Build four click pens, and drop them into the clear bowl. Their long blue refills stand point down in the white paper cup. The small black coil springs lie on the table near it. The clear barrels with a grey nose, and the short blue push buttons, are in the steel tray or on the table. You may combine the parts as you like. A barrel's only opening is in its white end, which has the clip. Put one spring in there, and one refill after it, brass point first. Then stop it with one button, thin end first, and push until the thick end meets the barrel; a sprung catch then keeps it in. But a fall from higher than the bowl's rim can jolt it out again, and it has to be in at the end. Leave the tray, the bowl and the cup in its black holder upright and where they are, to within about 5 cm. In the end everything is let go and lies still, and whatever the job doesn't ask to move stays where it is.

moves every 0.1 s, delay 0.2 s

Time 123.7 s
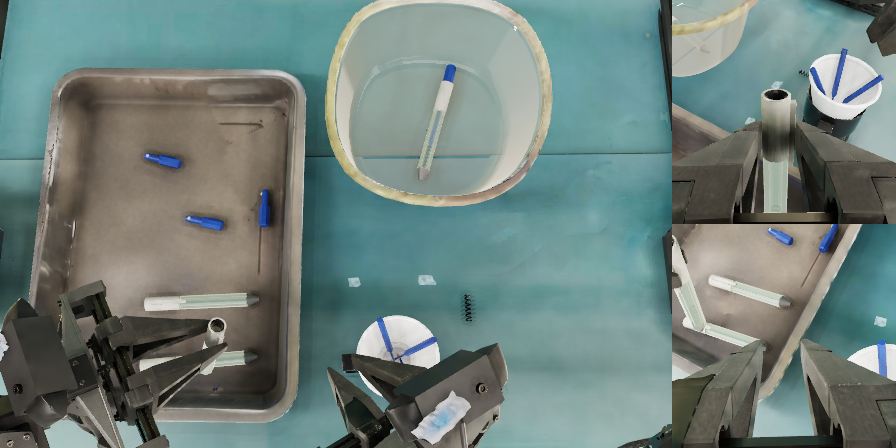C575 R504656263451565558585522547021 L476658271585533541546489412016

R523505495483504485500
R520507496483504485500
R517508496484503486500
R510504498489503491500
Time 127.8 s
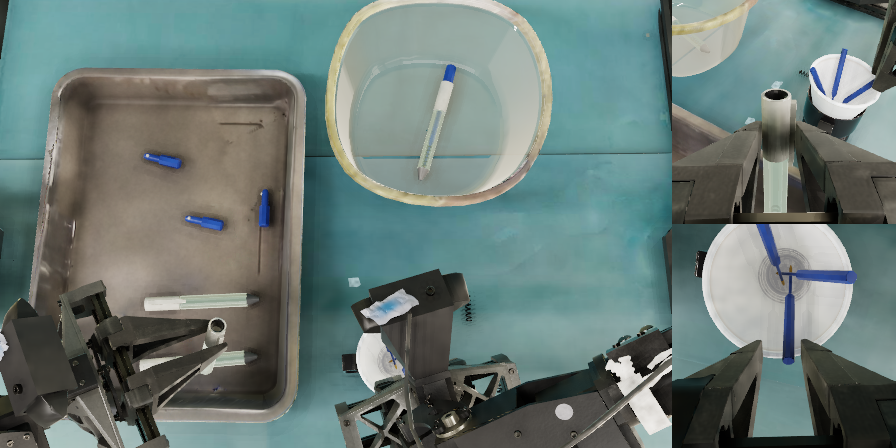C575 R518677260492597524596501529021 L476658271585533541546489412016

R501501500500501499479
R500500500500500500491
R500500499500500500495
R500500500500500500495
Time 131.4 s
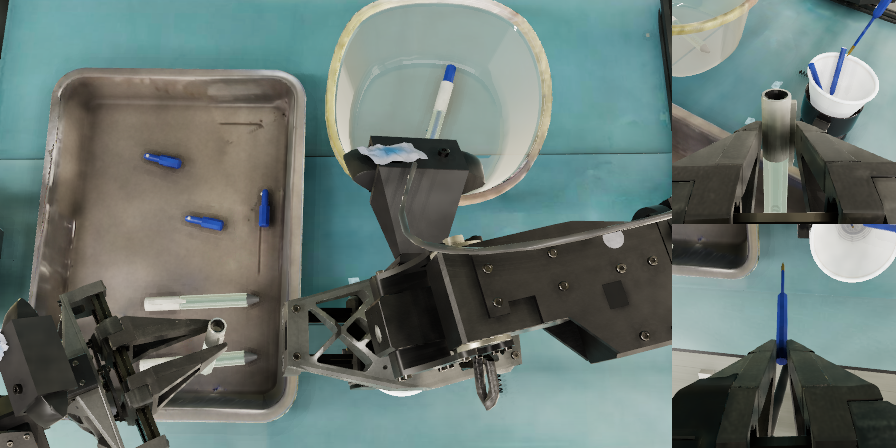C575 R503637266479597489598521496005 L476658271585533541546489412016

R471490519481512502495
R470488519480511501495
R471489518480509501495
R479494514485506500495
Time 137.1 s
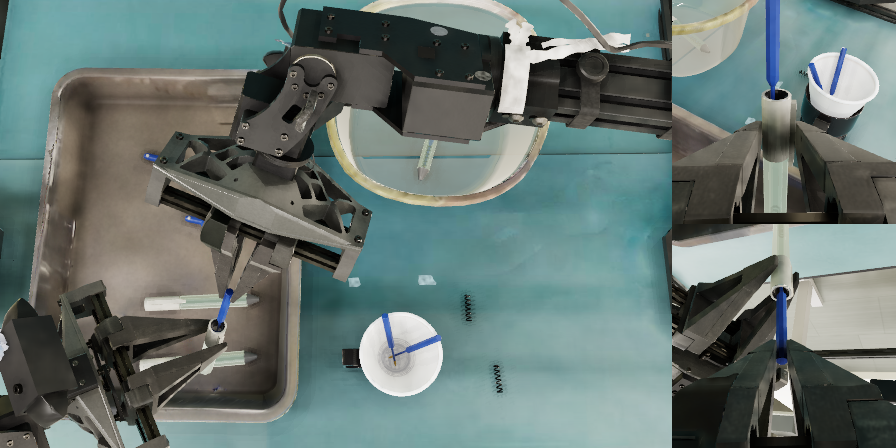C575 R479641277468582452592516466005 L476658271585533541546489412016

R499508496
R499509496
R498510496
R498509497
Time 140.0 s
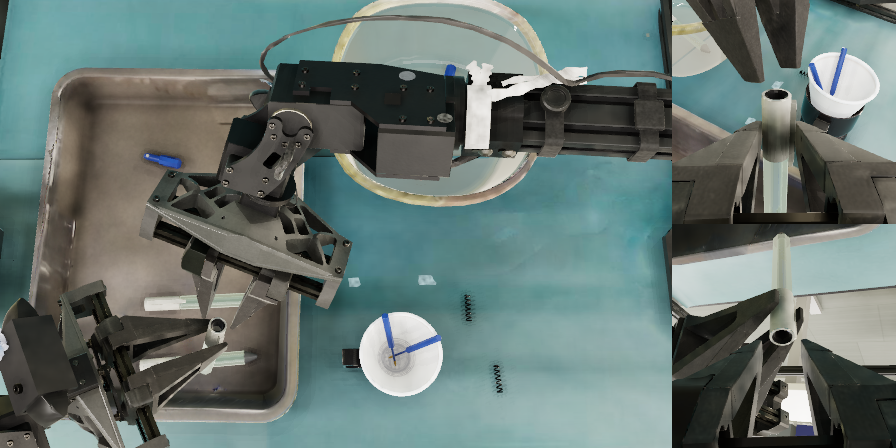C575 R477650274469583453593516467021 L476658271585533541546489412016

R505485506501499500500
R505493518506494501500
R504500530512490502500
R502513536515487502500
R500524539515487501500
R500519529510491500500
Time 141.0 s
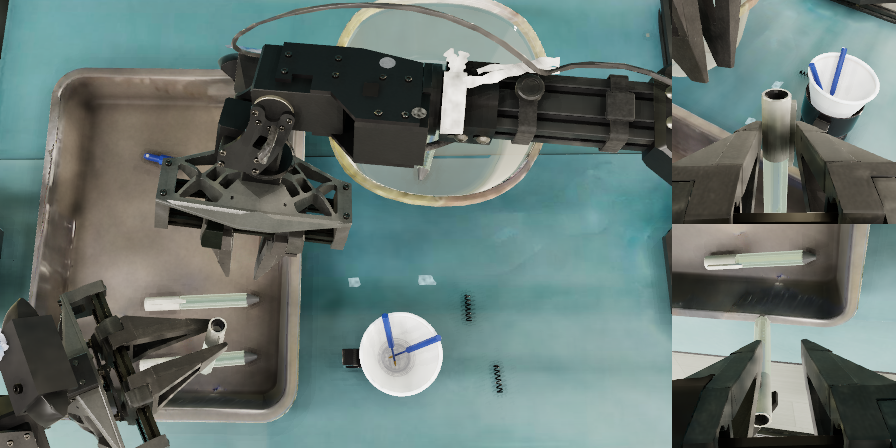C575 R479660287481593468598520499021 L476658271585533541546489412016

R499521532511488499500
R499516526509491500500
R499518528509491499500
R499522530511487499500
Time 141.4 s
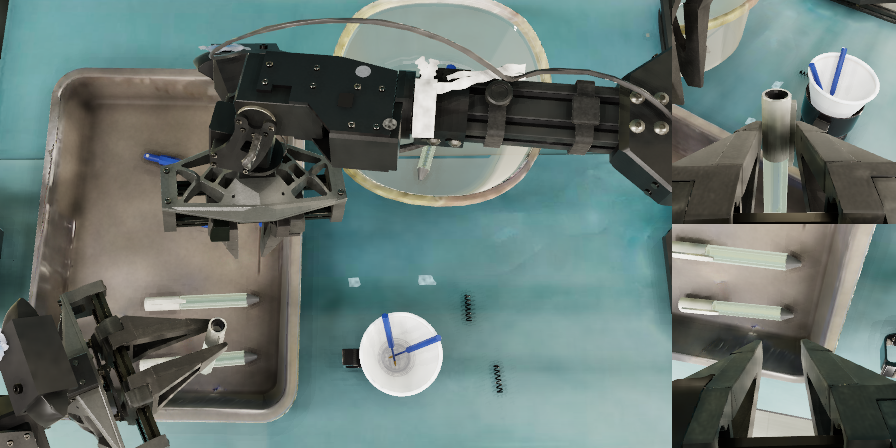C575 R480669294487596477597517516021 L476658271585533541546489412016

R499516525508491499500
R500516525508490498500
R499517527509488498500
R499515524508490498500
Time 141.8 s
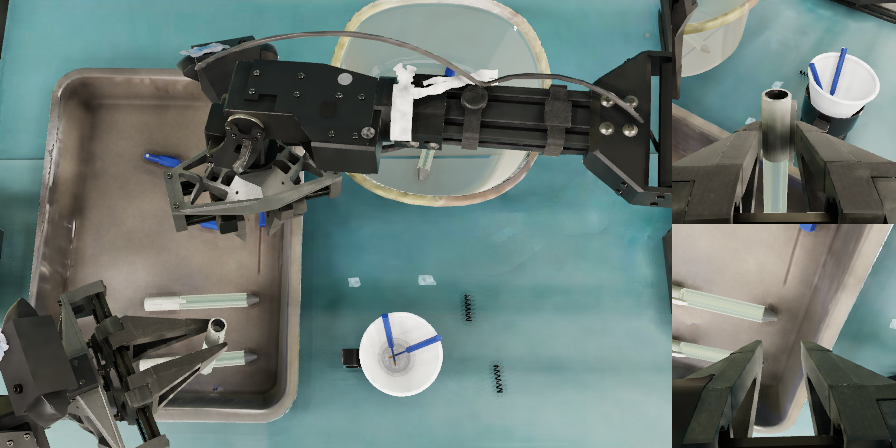C575 R480676300492598484594513530021 L476658271585533541546489412016

R499514520507492499500
R499512517506492499500
R499512515506492499500
R499510513505493499500
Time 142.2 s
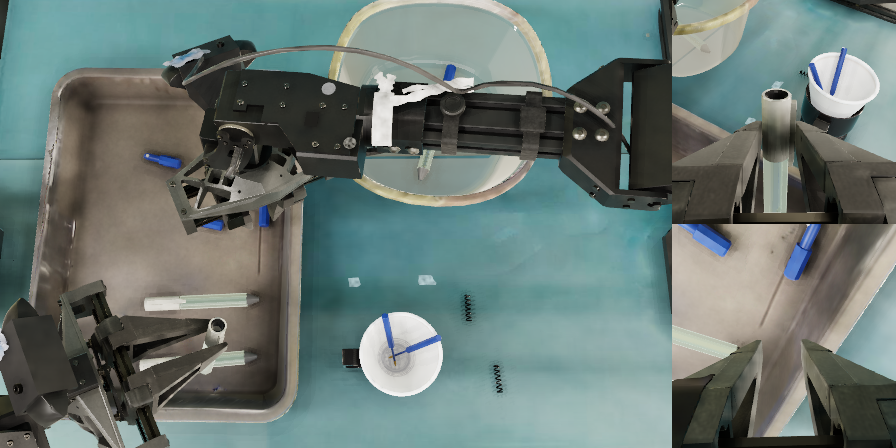C575 R481684305497600492589506545021 L476658271585533541546489412016

R498505511504495500500
R497502508503496500500
R497502507503496500500
R497504506503496500500
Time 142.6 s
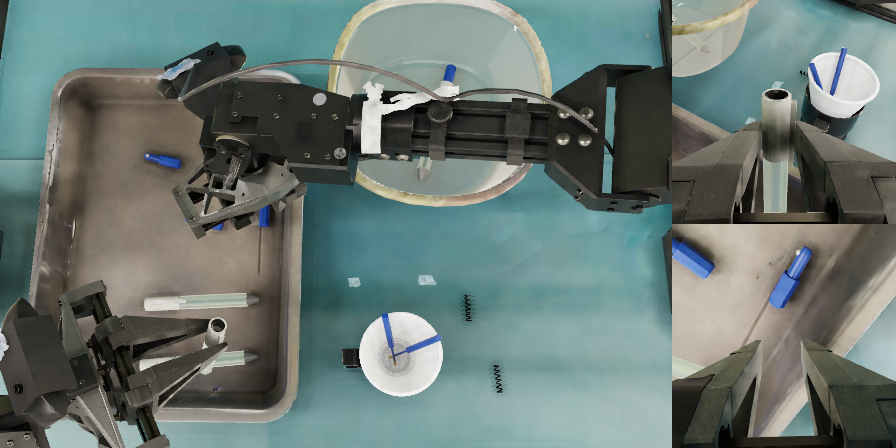C575 R481687307500600495586503551021 L476658271585533541546489412016

R498504504503495500500
R497503503503495500500
R497501502502496501500
R497499501501477501500
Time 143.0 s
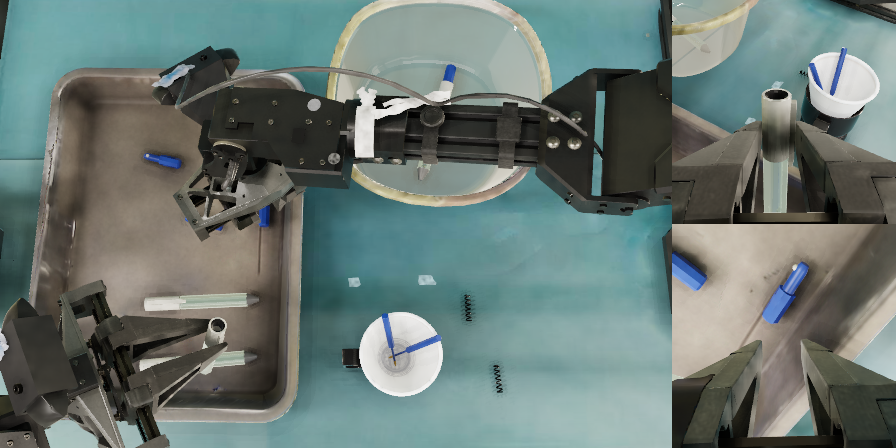C575 R481690308502600498583500556021 L476658271585533541546489412016

R498496501501458501500
R498496502501448501500
R497495501500446502500
R497495501500446502500
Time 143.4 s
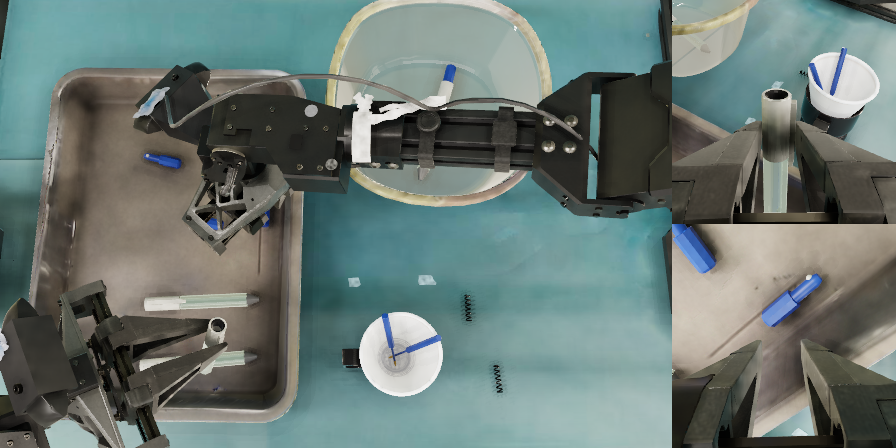C575 R481691308502600499552500586021 L476658271585533541546489412016

R497496502500447501500
R498495502500447501500
R498495501500446501500
R497494501500446502500
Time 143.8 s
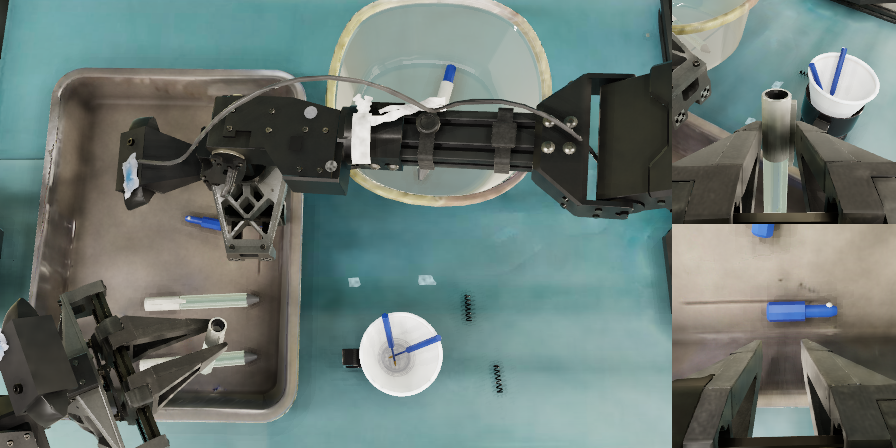C575 R481691309502600499474502596021 L476658271585533541546489412016

R497494500500446502500
R498494500500446502500
R499495500500446501500
R500495500500446501500
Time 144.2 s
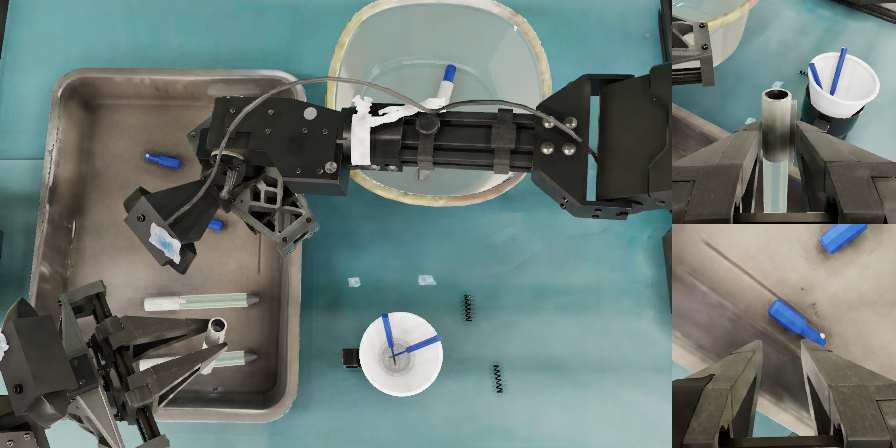C575 R481691309502600500417502555021 L476658271585533541546489412016

R501494500500447501500
R501493500500467501500
R500492500500487501500
R499490500
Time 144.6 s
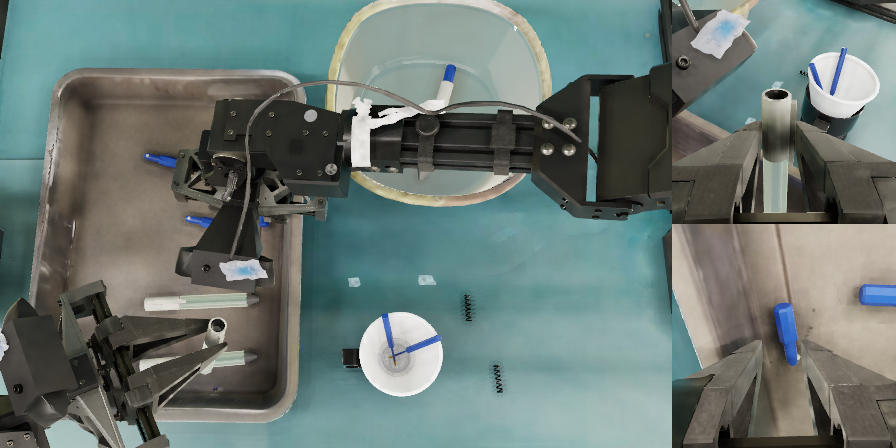C575 R481692309502600500400502505021 L476658271585533541546489412016

R500491500
R499490500
R499490500
R499490500
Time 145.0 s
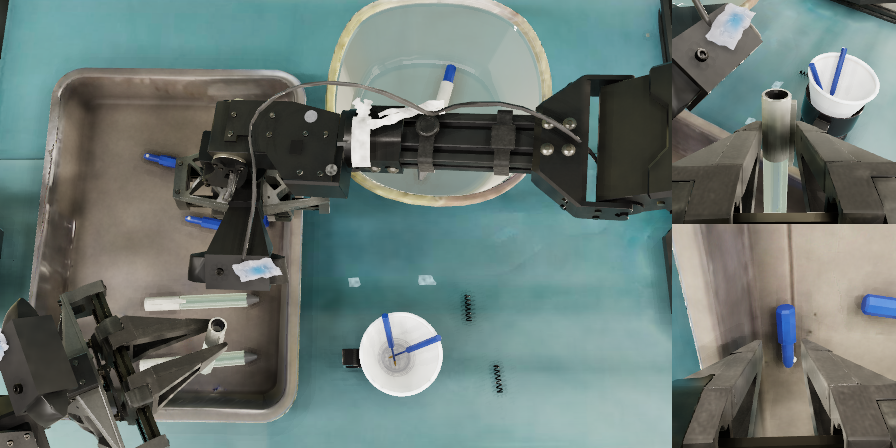C575 R481692309502600500400502503021 L476658271585533541546489412016

R499493500
R500495500
R500498500
hold
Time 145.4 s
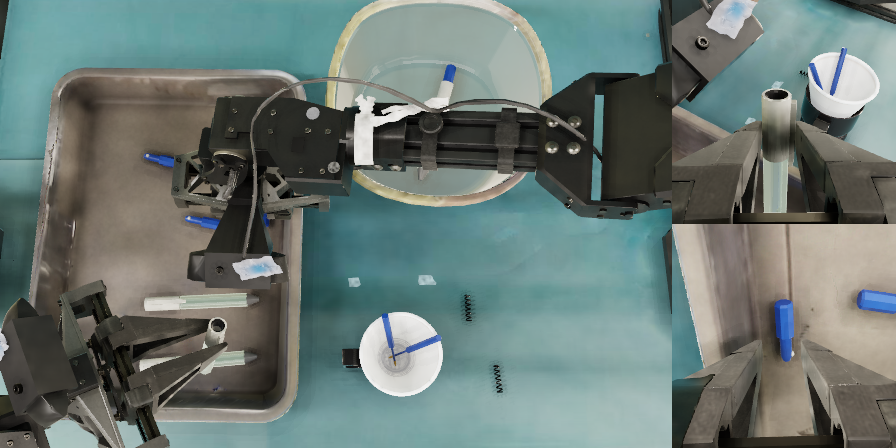C575 R481690309501600500400501502021 L476658271585533541546489412016

hold
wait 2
R503507498
R505513497
R504519495500498500500
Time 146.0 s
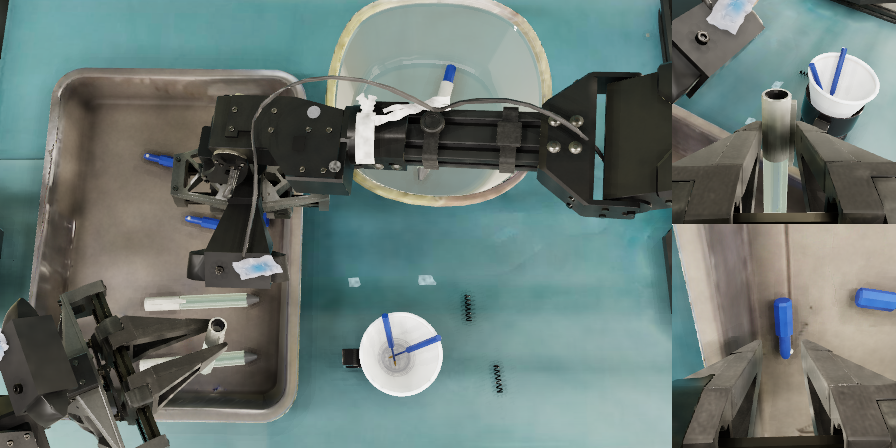C575 R481691309501600500400501502021 L476658271585533541546489412016

R503522495
R502520496
R501518498
R501518499
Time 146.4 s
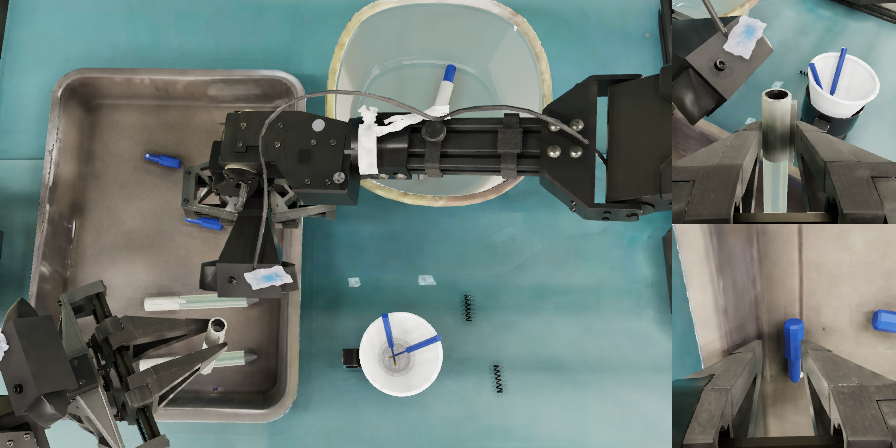C575 R482696307500600500400500500021 L476658271585533541546489412016

R502518499
R502517500
R502516499
R501515499
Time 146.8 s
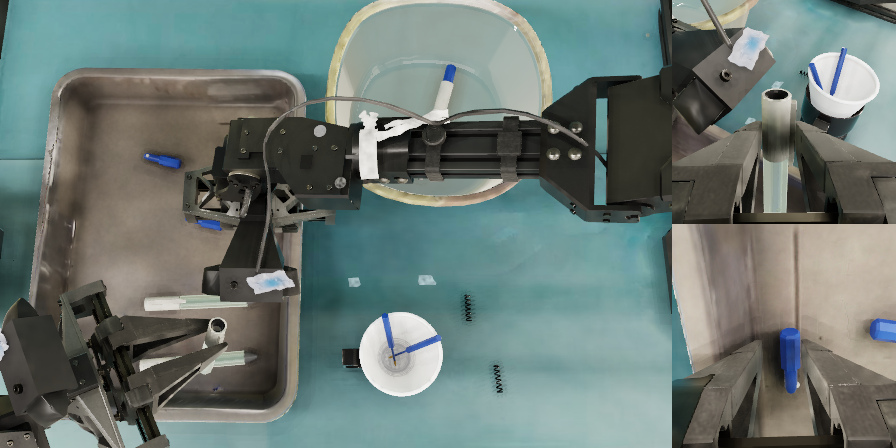C575 R481697307498600500400498500021 L476658271585533541546489412016

R500513500
R499511500
R499511500
R499511500
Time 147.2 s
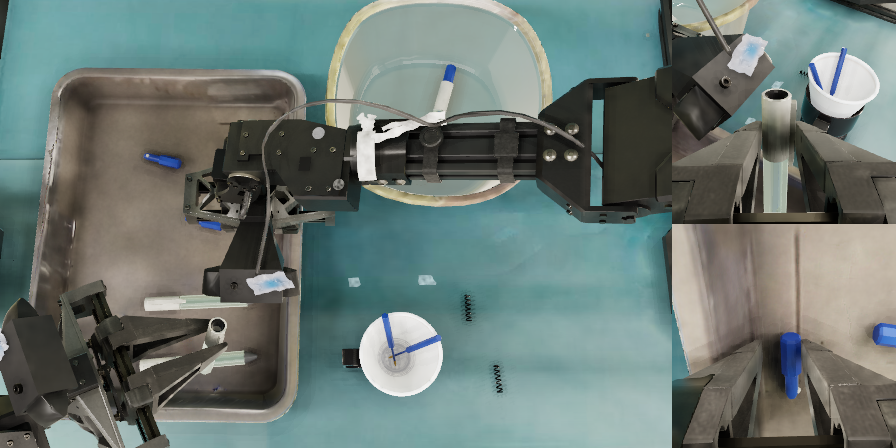C575 R481698307499600500400499500021 L476658271585533541546489412016

R499511500
R499509500
R498509500
R499507500
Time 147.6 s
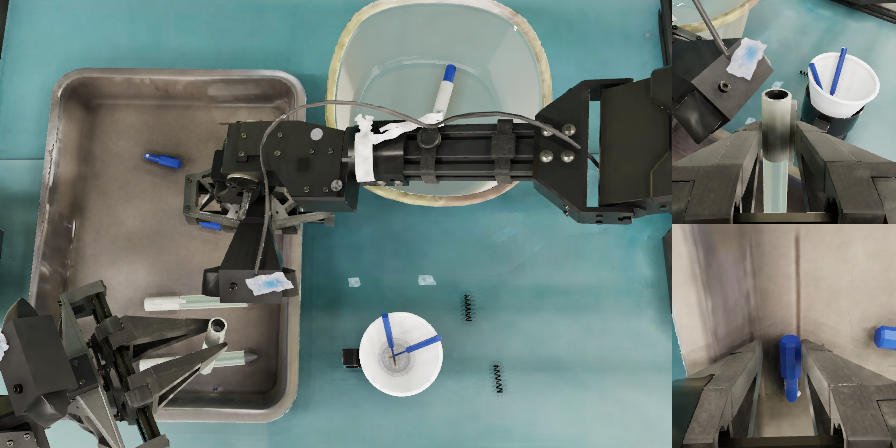C575 R481699307500600500400500500021 L476658271585533541546489412016

R499504501
R500504500500499499478
R500504500500499499478
R501504500500499499490
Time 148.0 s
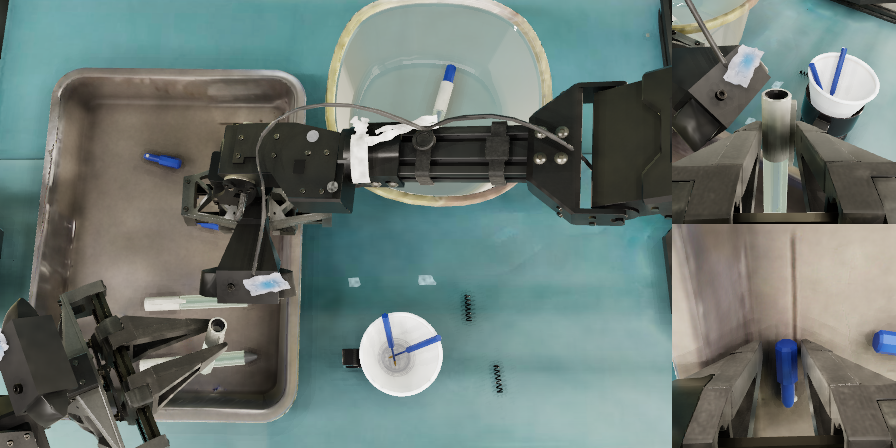C575 R481700307500600500400500500011 L476658271585533541546489412016

R501503500500500500490
R501504500500500500490
R501498500
R502493500
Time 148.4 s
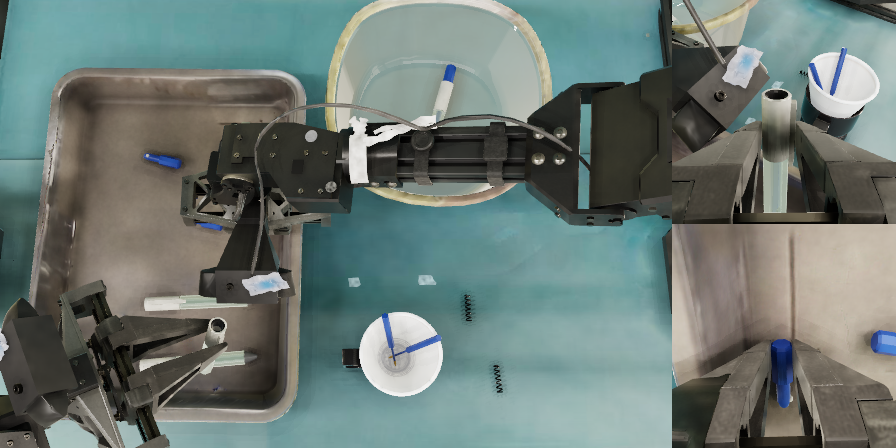C575 R481700307500600500400500500010 L476658271585533541546489412016

R502481500
R502469500
R498466501
R496465500
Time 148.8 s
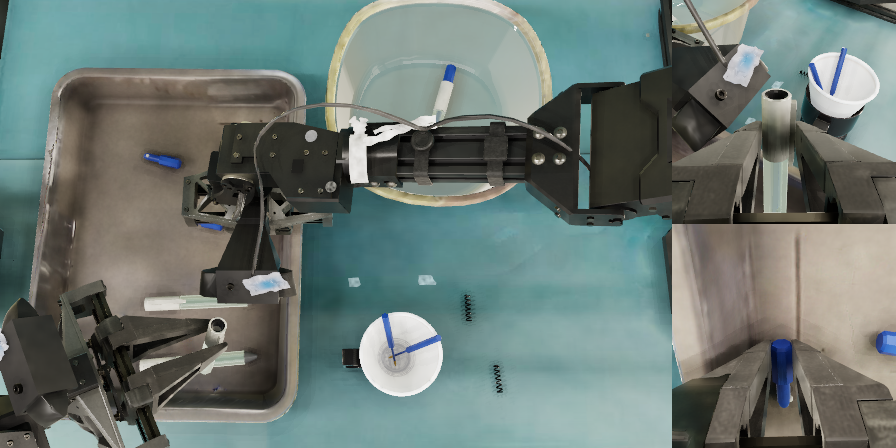C575 R482698307503600500400503500010 L476658271585533541546489412016

R496473500
R496478500
R496482500
R496484500
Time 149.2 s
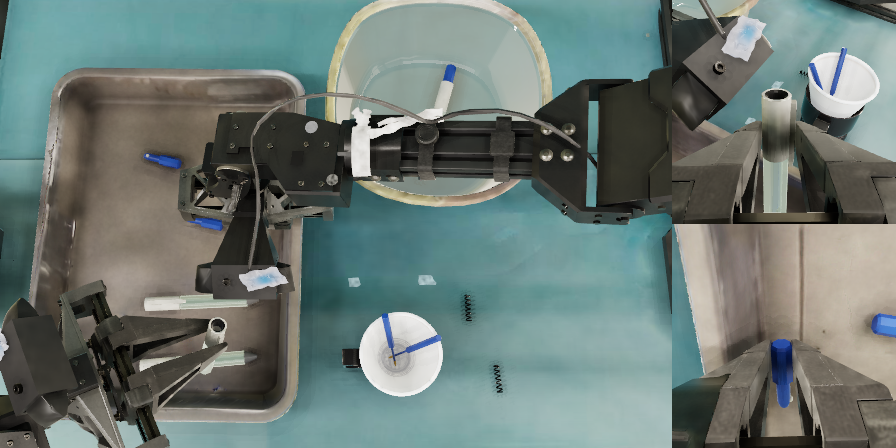C575 R482694307503600500400503500010 L476658271585533541546489412016

R496483500
R496483501
R497487500
R498492500
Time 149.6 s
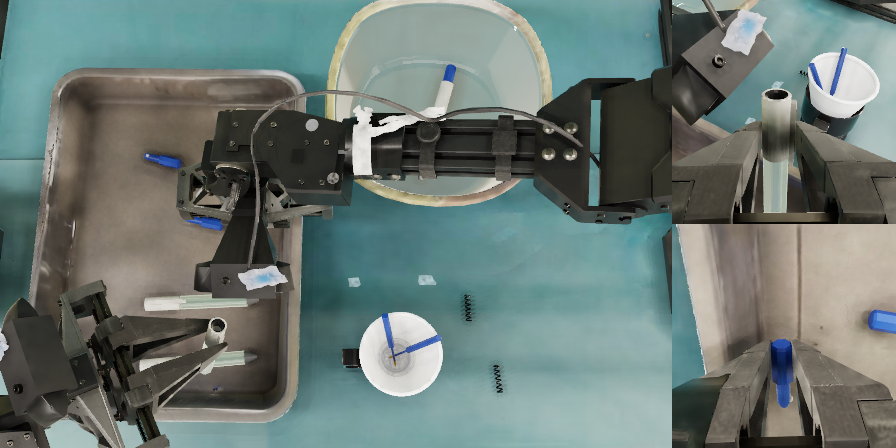C575 R481692307502600500400502500010 L476658271585533541546489412016

R499497500
hold
hold
hold
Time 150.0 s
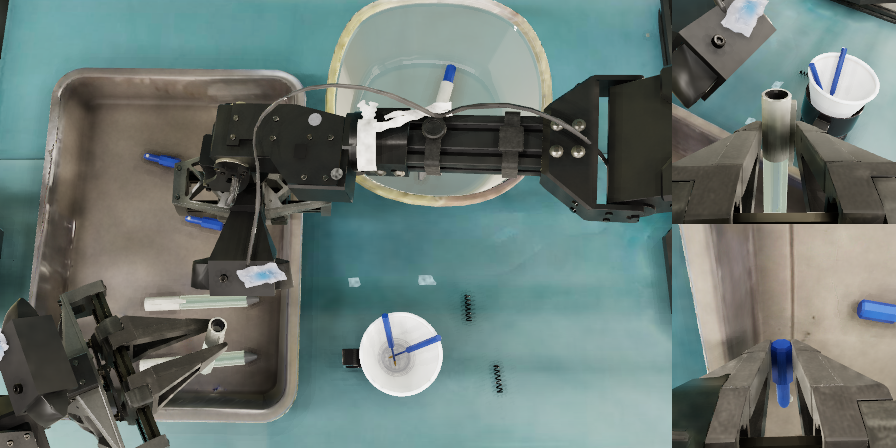C575 R481690307500600500400500500010 L476658271585533541546489412016

hold
R500495500501505501490
R500492500503510503490
R500486501505515505490
R502485500505518506490
R503485500505519507490
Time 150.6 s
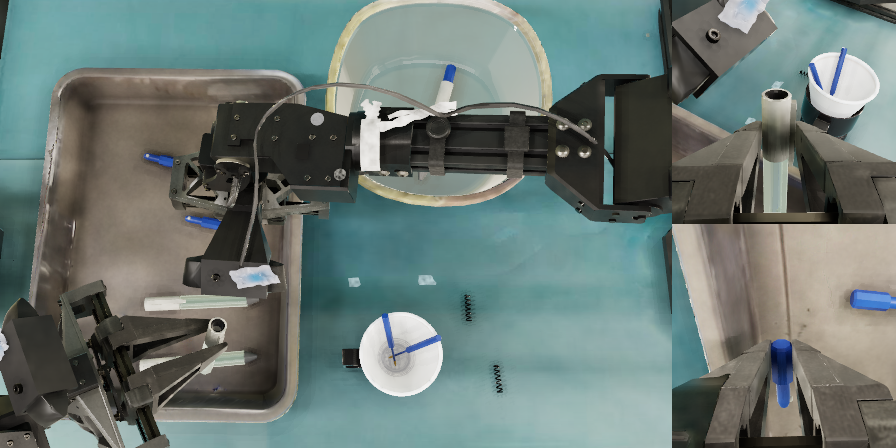C575 R480686308497600503401496511010 L476658271585533541546489412016

R503485501505519507490
R503485501505519508490
R503485502505520508490
R503485501504520509490
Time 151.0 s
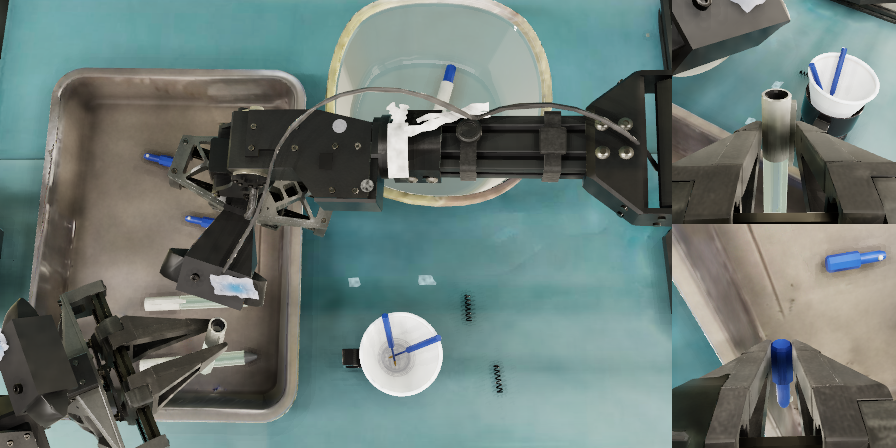C575 R480679307488599511408485535010 L476658271585533541546489412016

R503485500504519509490
R502485500504518510490
R502485498504518510490
R502486498503518511490
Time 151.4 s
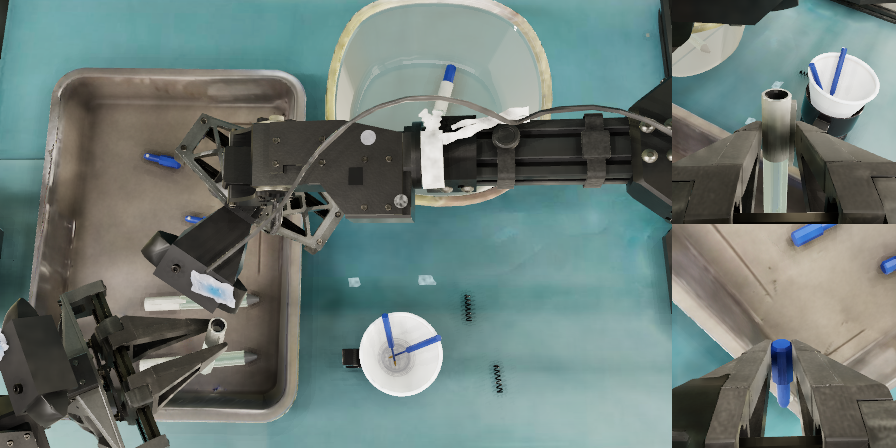C575 R480672307479596519422472556010 L476658271585533541546489412016

R502486496503518511490
R502485496503517512490
R501485494503516512490
R501485493503516513490
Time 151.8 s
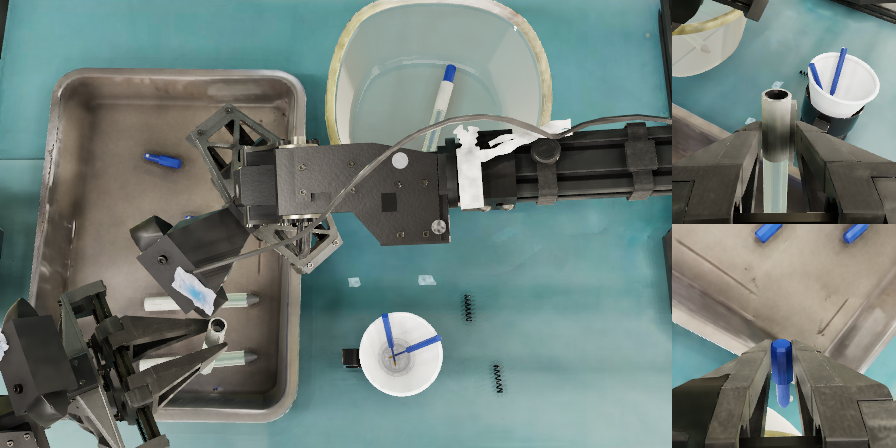C575 R479663305469591529446459573010 L476658271585533541546489412016

R501486493502516514490
R501486491502515514490
R501485490502515515490
R501486489502514515490
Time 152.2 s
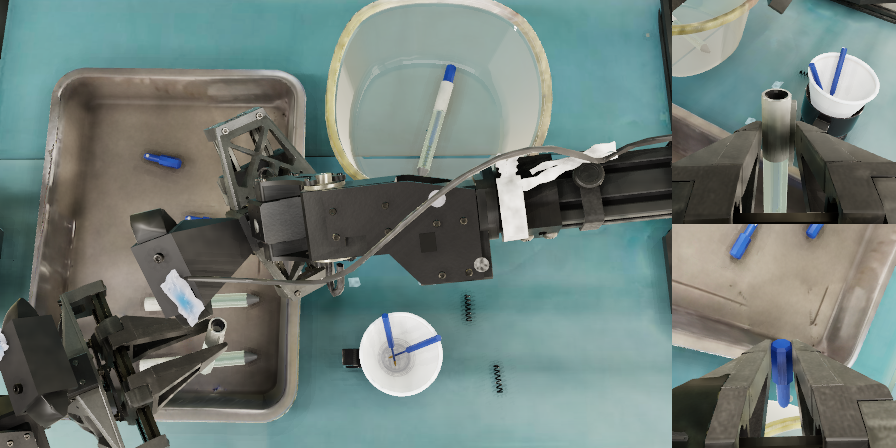C575 R479656301460584537472450582010 L476658271585533541546489412016

R500486488502514515490
R500486488502513516490
R500486488502513516490
R500486487501512516490
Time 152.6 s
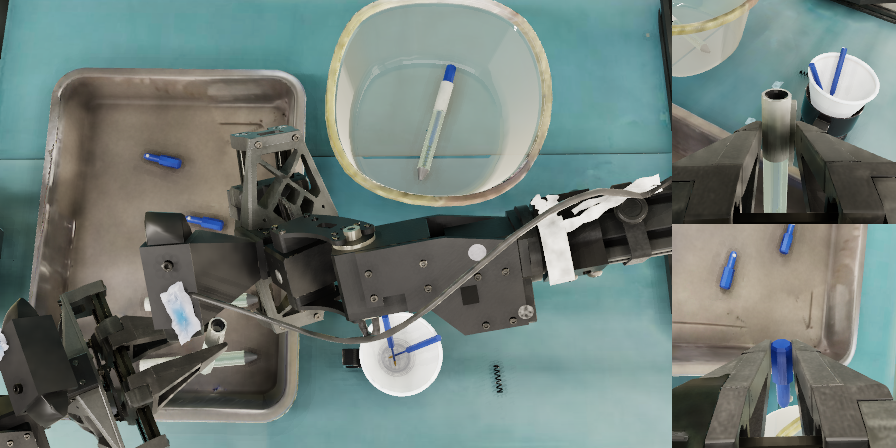C575 R479648296451574546499448585010 L476658271585533541546489412016

R500487488501512516490
R500487488501512517490
R500487489500512517490
R500487488500511517490
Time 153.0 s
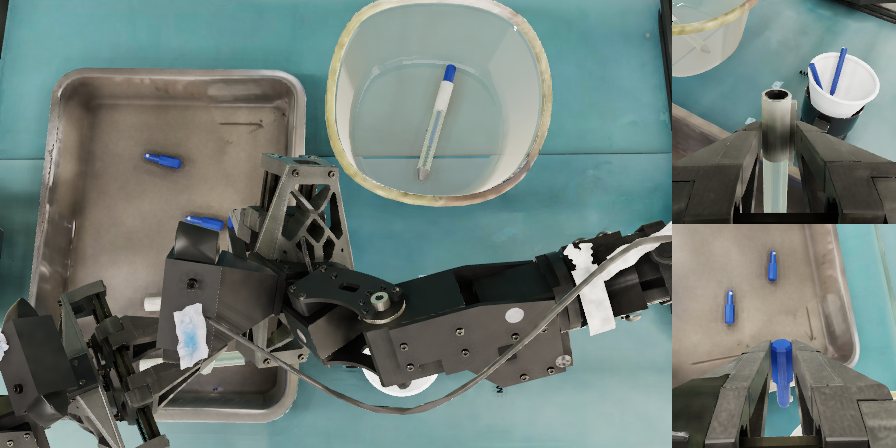C575 R479642291445565552522452585010 L476658271585533541546489412016

R500488489500510517490
R500488489499510518490
R499488489498509518490
R499488490498509518490
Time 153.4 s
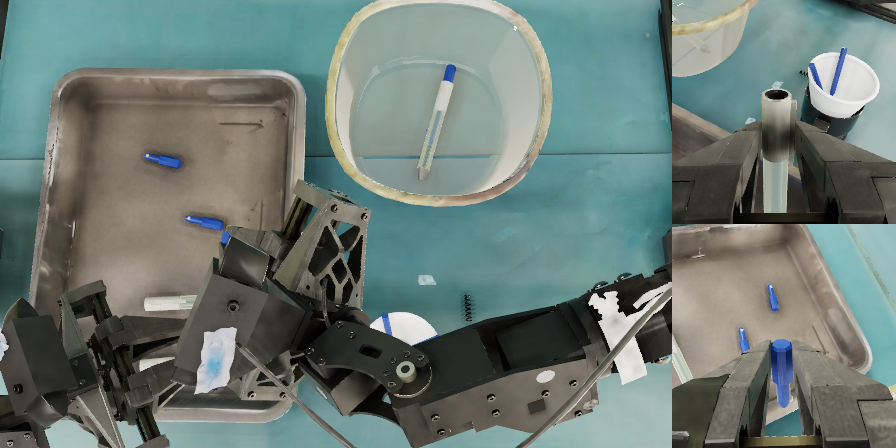C575 R479635286439554558545464582010 L476658271585533541546489412016

R499488490498508518490
R499489490498508518490
R499489489498508519490
R498491489498507519490
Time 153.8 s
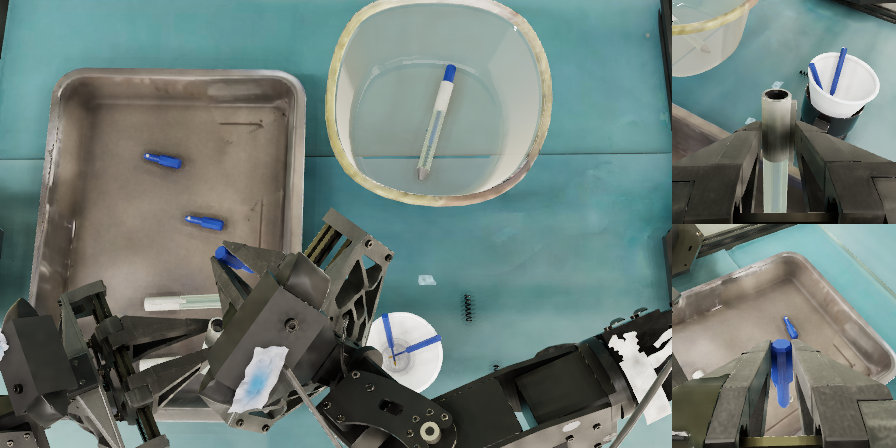C575 R479628282434542562561483577010 L476658271585533541546489412016

R497495490498506519490
R496503491499505519490
R496512493500505519490
R496524494502503518490
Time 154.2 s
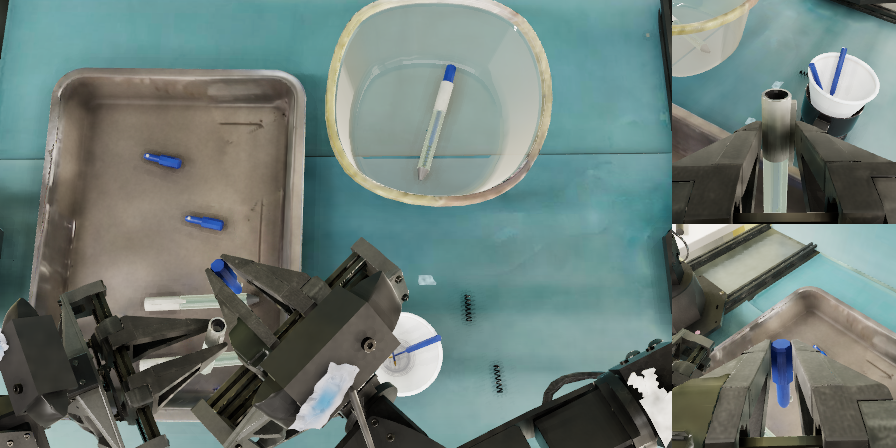C575 R479622278430527566570512570010 L476658271585533541546489412016

R496532495504502518490
R496537498505501515490
R497536499506501512490
R497533499506500508490
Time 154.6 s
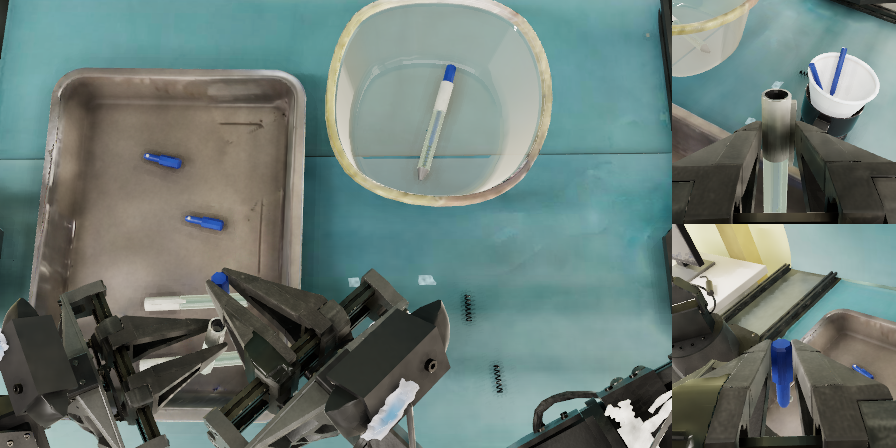C575 R479626277428512568568531566010 L476658271585533541546489412016

R497530498506500506490
R498523499506500502490
R497522498506499499490
R497522497505499498490
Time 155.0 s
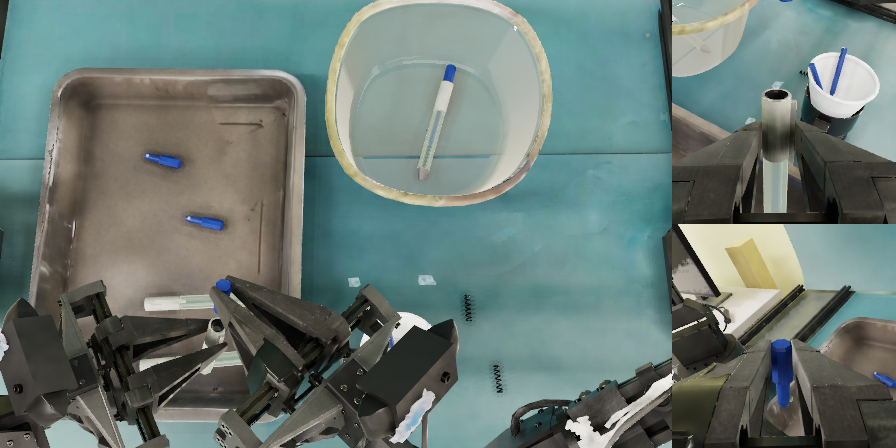C575 R479632277428503570565538566010 L476658271585533541546489412016

R497523497504499498490
R497524496504499498490
R497523497504499499490
R497522497505499498490
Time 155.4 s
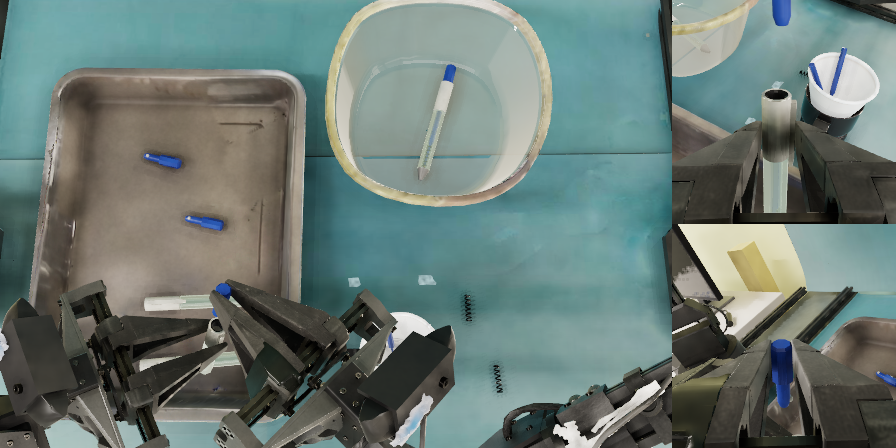C575 R478634277428502569564539566010 L476658271585533541546489412016

R498519498505499497490
R498517499505499497490
R499516499504499497490
R499516499504500497490
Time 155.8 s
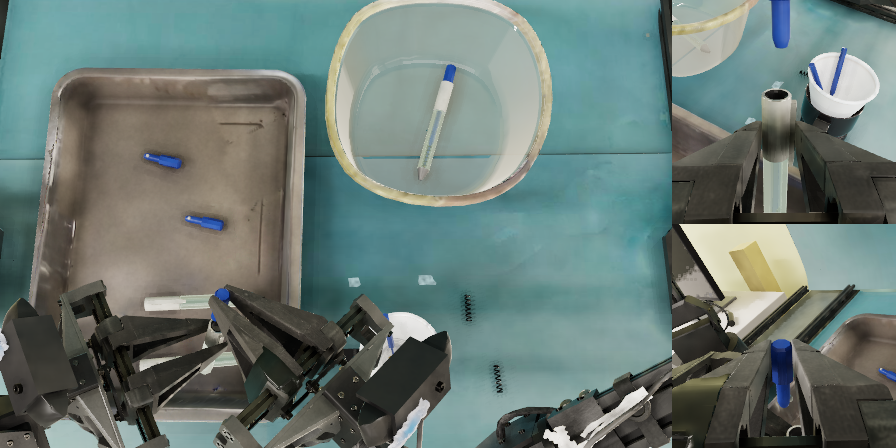C575 R478636276428501569564540566010 L476658271585533541546489412016

R499516499504500497490
R499515499504499497490
R499511499504499498490
R499507499
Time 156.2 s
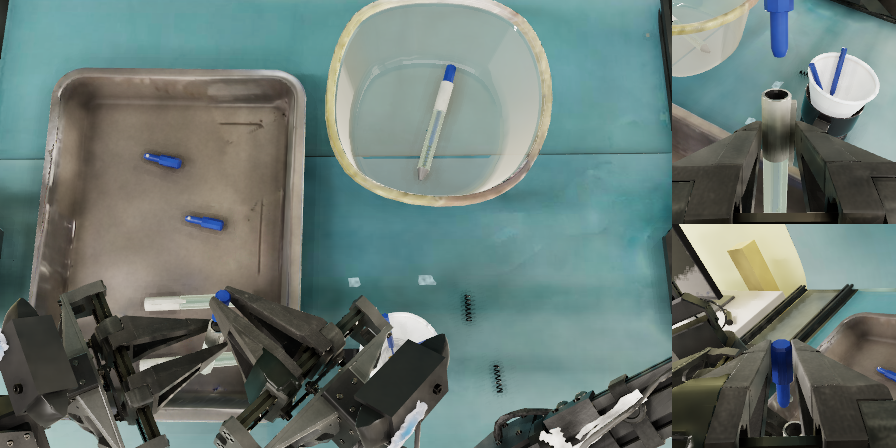C575 R478638276428501569564537567010 L476658271585533541546489412016

R499504500
hold
hold
hold
